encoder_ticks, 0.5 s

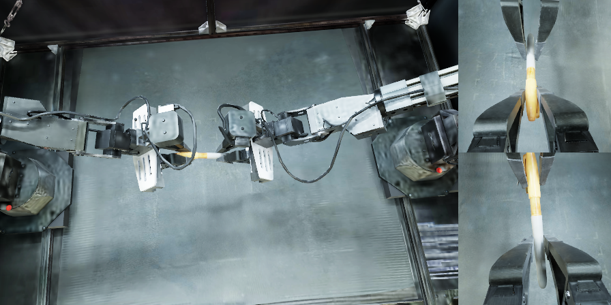R joints 0 -3 33 -4 6 5, 0 6 176, 0 79 -61, 100 0 1, 10. L joints -4 -16 36 14 27 -18, -4 73 206, 6 -69 -72, -100 -7 -1, 12. Camera -235 3 863, 33 -2 -94, -9 -100 -1
2045,2011,2427,1997,2120,2100,10,2002,1863,2457,2203,2355,1844,12

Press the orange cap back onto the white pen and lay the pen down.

2045,2011,2427,1995,2120,2099,0,2003,1893,2440,2208,2339,1839,0
